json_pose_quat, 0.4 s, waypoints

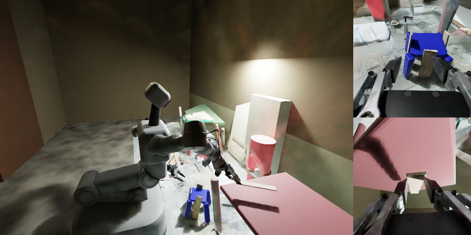R 458 -359 506, 63 -36 -68, 50 86 1, 33. L 244 76 250, 72 -43 -54, -49 -87 4, 61. Camera -134 -1059 1161, 26 92 -29, 96 -27 0
{"right": {"position": [0.458, -0.359, 0.506], "rotation": [0.385, 0.241, 0.885, -0.101], "gripper": 0.033}, "left": {"position": [0.244, 0.076, 0.250], "rotation": [0.140, 0.851, -0.213, 0.460], "gripper": 0.061}}

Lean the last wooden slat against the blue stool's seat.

{"right": {"position": [0.495, -0.201, 0.474], "rotation": [0.333, 0.050, 0.940, -0.058], "gripper": 0.000}, "left": {"gripper": 0.062}}
